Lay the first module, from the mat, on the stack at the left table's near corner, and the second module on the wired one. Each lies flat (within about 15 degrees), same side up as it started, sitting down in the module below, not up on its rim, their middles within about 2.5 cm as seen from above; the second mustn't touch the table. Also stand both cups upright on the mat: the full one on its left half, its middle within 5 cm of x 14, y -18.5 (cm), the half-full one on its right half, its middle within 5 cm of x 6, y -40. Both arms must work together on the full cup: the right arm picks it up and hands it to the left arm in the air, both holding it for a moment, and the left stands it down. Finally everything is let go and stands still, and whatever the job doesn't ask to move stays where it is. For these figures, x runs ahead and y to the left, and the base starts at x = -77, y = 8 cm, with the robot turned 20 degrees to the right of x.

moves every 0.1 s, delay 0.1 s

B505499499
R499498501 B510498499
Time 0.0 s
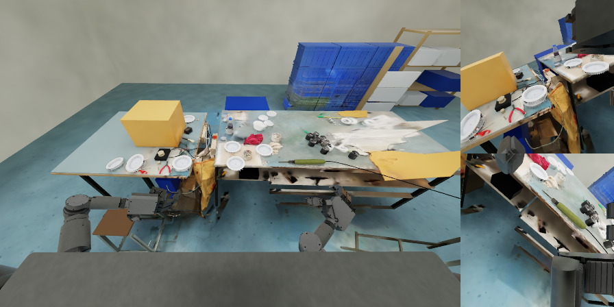C545 R612671337482571568402493481124e608633235 L404672346468545583594507533129e389629256 E500545

R500498501 B515498499
B518497499
B519496499
B520496498
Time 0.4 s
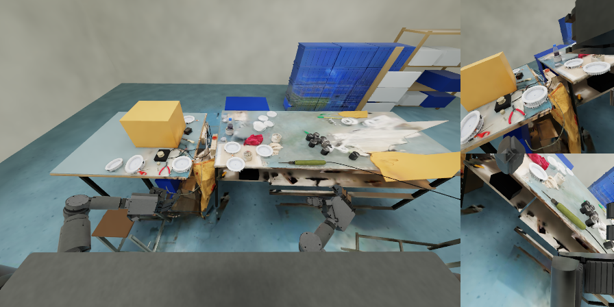C545 R612671337482571568402493481124e608633234 L404672346468545583594507533129e389629256 E500545

B520495498
B520496499
B520495498
B519496498
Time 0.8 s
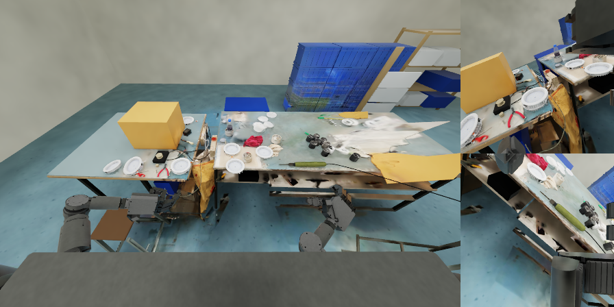C545 R612671337482571568402493481124e608633234 L404672346468545583594507533129e389629256 E500545

B519495498
B519496498
B520495498
B520496498
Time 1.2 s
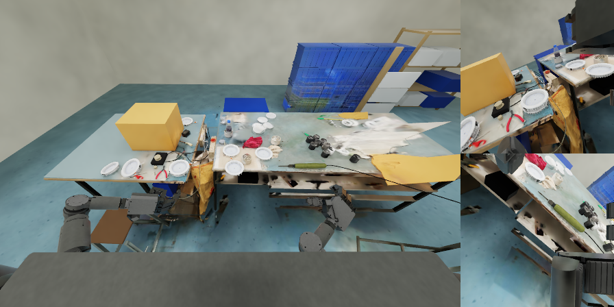C545 R612671337482571568402493481124e608633234 L404672346468545583594507533129e389629256 E500545

B520495498
B520496498
B519495499
B519496499
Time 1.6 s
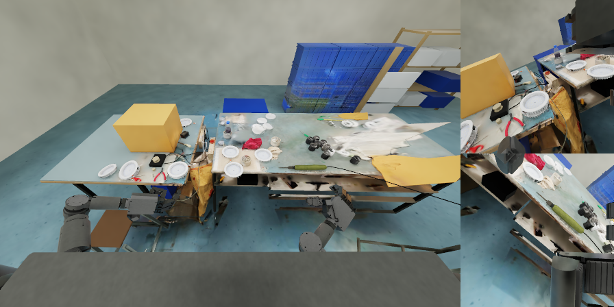C545 R613671337482571568402493481124e608633234 L404672346468545583594507533129e389629256 E500545

B519496498
B520496498
B520496498
B520495498
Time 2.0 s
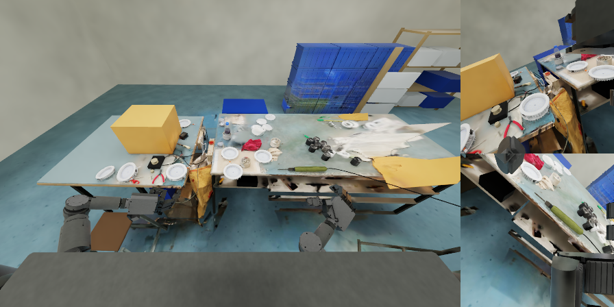C545 R612671337482571568402493481124e608633234 L404672346468545583594507533129e389629256 E500545

B520495498
B520495498
B519496498
B519496498
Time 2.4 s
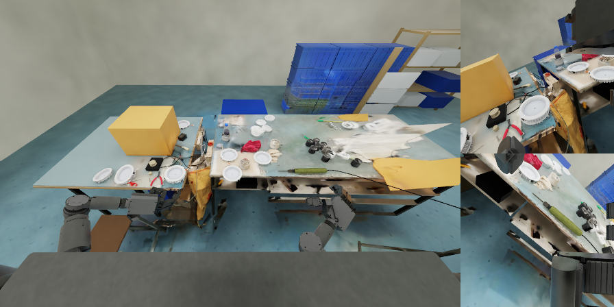C545 R613671337482571568402493481124e608633234 L404672346468545583594507533129e389629256 E500545

B519496498
B520495498
B520495498
B520495498
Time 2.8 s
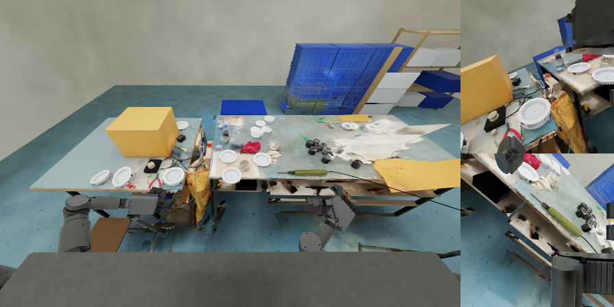C545 R613671337482571568402493481124e608633234 L404672346468545583594507533129e389629256 E500545

B520496498
B519496498
B519496498
B519496498
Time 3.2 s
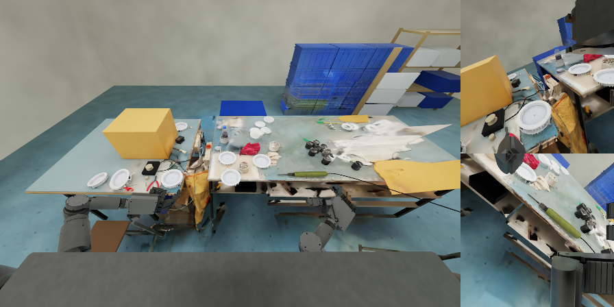C545 R613671337482571568402493481124e608633234 L404672346468545583594507533129e389629256 E500545

B520495498
B520495498
B520495498
B520496499
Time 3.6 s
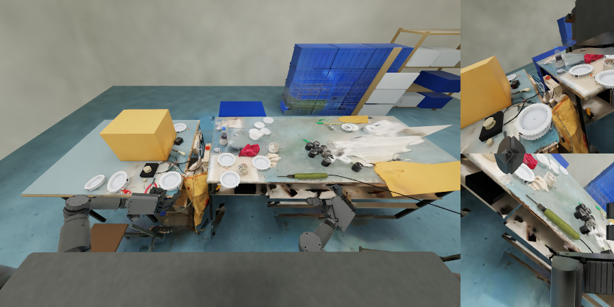C545 R613671337482571568402493481124e608633234 L404672346468545583594507533129e389629256 E500545

B520496498
B519496498
B519496498
B519495498
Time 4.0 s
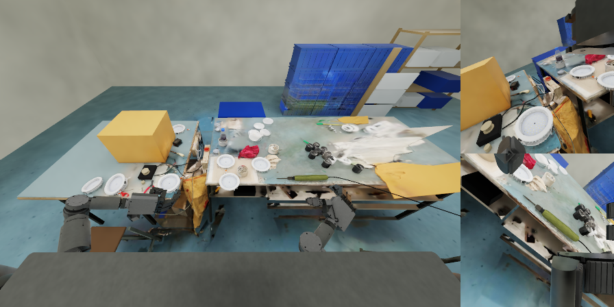C545 R613671337482571568402493481124e608633234 L404672346468545583594507533129e389629256 E500545

B519495498
B520495498
B520496498
B520496499
